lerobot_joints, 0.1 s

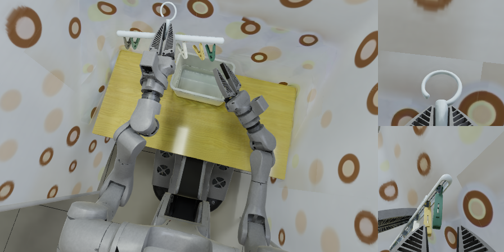R joints -90 -6 0 -102 40 -8 48, 568 -23 381, 60 69 41, 79 -48 -37, 34. L joints 83 9 9 -147 -25 52 31, 635 180 467, 100 3 1, 3 -99 12, 14. Camera 177 7 1087, 22 5 -97, 21 -98 0
{"right_j1.pos": -90.1, "right_j2.pos": -6.1, "right_j3.pos": 0.0, "right_j4.pos": -102.5, "right_j5.pos": 39.5, "right_j6.pos": -7.9, "right_j7.pos": 48.3, "right_grip.pos": 29, "left_j1.pos": 83.2, "left_j2.pos": 8.7, "left_j3.pos": 8.9, "left_j4.pos": -146.6, "left_j5.pos": -24.9, "left_j6.pos": 51.9, "left_j7.pos": 30.9, "left_grip.pos": 12}

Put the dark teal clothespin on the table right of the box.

{"right_j1.pos": -89.6, "right_j2.pos": -4.6, "right_j3.pos": -0.6, "right_j4.pos": -101.1, "right_j5.pos": 39.8, "right_j6.pos": -6.9, "right_j7.pos": 48.6, "right_grip.pos": 30, "left_j1.pos": 83.2, "left_j2.pos": 8.7, "left_j3.pos": 8.9, "left_j4.pos": -146.6, "left_j5.pos": -24.9, "left_j6.pos": 51.9, "left_j7.pos": 30.9, "left_grip.pos": 0}
